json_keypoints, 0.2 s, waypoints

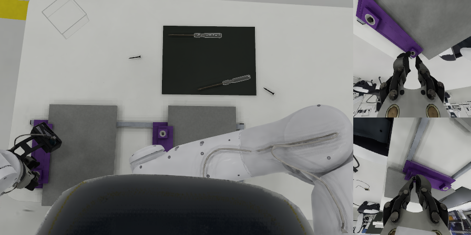R 210 42 54, 1 0 -100, 87 50 0, 5. L 184 358 72, 0 -1 -100, -64 -77 1, 11. Camera 183 0 1062, 18 2 -98, 10 -100 0
{"right": {"points": [208.6, 42.8, 174.3, 198.7, 36.1, 54.3, 220.4, 48.5, 54.4]}, "left": {"points": [184.4, 359.4, 192.4, 174.2, 346.4, 72.5, 194.1, 370.4, 72.3]}}

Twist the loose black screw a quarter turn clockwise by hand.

{"right": {"points": [207.9, 42.0, 173.5, 198.7, 40.3, 53.4, 218.4, 43.7, 53.6]}, "left": {"points": [184.3, 358.3, 192.3, 174.3, 346.6, 72.3, 193.9, 370.1, 72.3]}}
